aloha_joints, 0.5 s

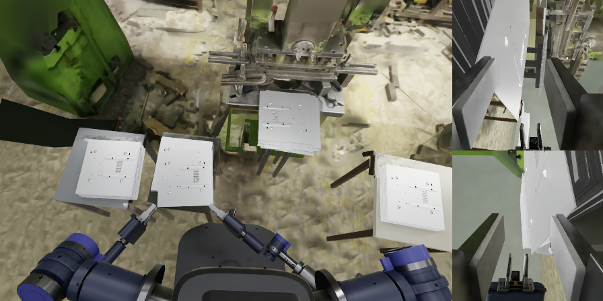R joints 86 -91 -124 -82 -14 -6 101, 268 95 138, 62 78 -12, -8 -9 -99, 30. L joints 132 92 -90 -90 33 -41 -114, 258 356 137, 82 -57 -11, 9 -6 99, 30. Camera 71 50 1347, 36 0 -93, 3 -100 2
[2.308, 1.607, -1.575, -1.574, 0.571, -0.713, -1.994, 0.33, 1.498, -1.596, -2.171, -1.423, -0.236, -0.106, 1.770, 0.33]

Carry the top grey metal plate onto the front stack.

[2.250, 1.608, -1.606, -1.404, 0.525, -0.910, -1.928, 0.34, 1.462, -1.614, -2.104, -1.291, -0.253, -0.360, 1.733, 0.34]
